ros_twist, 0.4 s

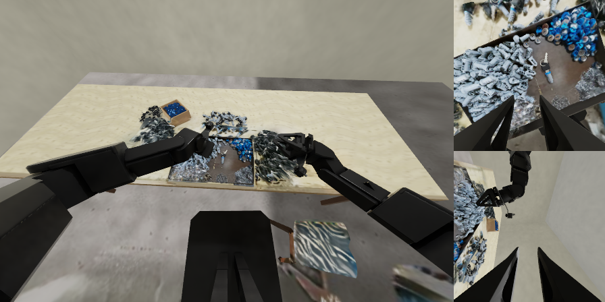R 473 -160 247, 30 92 25, -8 -24 97, 31. L 510 116 104, 27 -16 -95, -45 -89 2, 41. Base. Camera 216 24 614, 50 0 -87, -1 -100 0

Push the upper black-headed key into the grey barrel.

right_twist: {linear: {x: 0.000, y: 0.000, z: 0.000}, angular: {x: 0.00, y: 0.00, z: 0.00}}
right_gripper: {position: 0.032}
left_twist: {linear: {x: -0.011, y: 0.040, z: 0.022}, angular: {x: -0.05, y: -0.14, z: -0.14}}
left_gripper: {position: 0.042}
cmd_vel: {linear: {x: 0.000, y: 0.000}, angular: {z: 0.000}}
